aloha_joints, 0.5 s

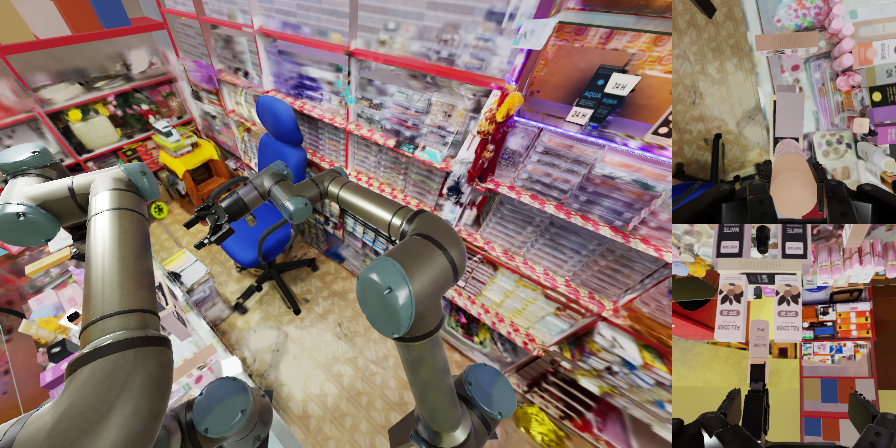R joints 125 -58 70 -110 -16 -82, 358 429 374, -53 80 -28, -83 -56 0, 87. L joints 115 -103 97 -85 -91 -9, 308 592 346, 0 0 -100, -56 83 0, 34. Camera -128 65 925, 68 -4 -73, -5 -100 1
[2.004, -1.789, 1.695, -1.485, -1.580, -0.150, 0.39, 2.190, -1.005, 1.223, -1.918, -0.288, -1.430, 0.99]

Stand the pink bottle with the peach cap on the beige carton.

[2.004, -1.792, 1.784, -1.573, -1.581, -0.149, 0.00, 2.190, -1.005, 1.223, -1.918, -0.288, -1.430, 1.00]
